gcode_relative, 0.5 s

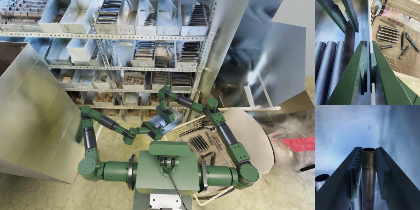R 419 -16 256, -31 -22 -93, -67 -64 37, 16. L 348 25 303, 35 -63 -70, -73 -65 21, 3. Camera -177 33 1463, 54 3 -84, 4 -100 -1

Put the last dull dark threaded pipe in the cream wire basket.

T1 G91 G1 X55.6 Y-51.3 Z74.5 A0.9 B-2.0 C-1.3 S0.0
T2 G91 G1 X0.0 Y0.0 Z0.0 A0.0 B0.0 C0.0 S0.0
